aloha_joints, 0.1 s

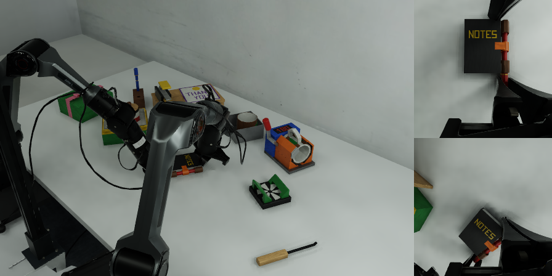R joints 23 126 -91 19 45 5, 419 -48 19, 14 33 -93, 18 -94 -30, 0. L joints -50 110 -62 20 25 -37, 291 0 14, 34 -19 -92, -50 -87 0, 14. Camera -274 -748 738, 60 59 -54, 70 -71 -1
[-0.872, 1.916, -1.084, 0.352, 0.439, -0.651, 0.14, 0.407, 2.198, -1.596, 0.339, 0.791, 0.081, 0.00]

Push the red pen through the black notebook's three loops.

[-0.869, 1.907, -1.072, 0.360, 0.414, -0.639, 0.00, 0.381, 2.201, -1.685, 0.326, 0.893, 0.084, 0.00]
